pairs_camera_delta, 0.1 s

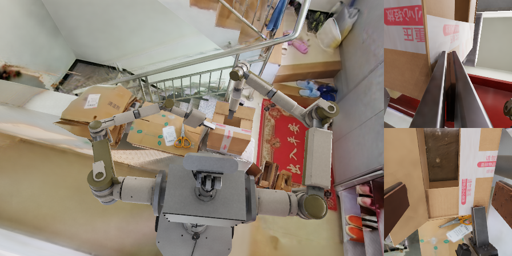R 224 -94 1212, -5 63 78, -23 75 -62, 84. L 123 -7 1253, 90 37 25, 38 -37 -85, 0. Camera 1360, 2 -48 -88

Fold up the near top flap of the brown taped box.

R: position x=-9 y=+45 z=+11 rotation rx=-14.5 ry=-3.9 rz=+1.7 | L: position x=+0 y=+0 z=+0
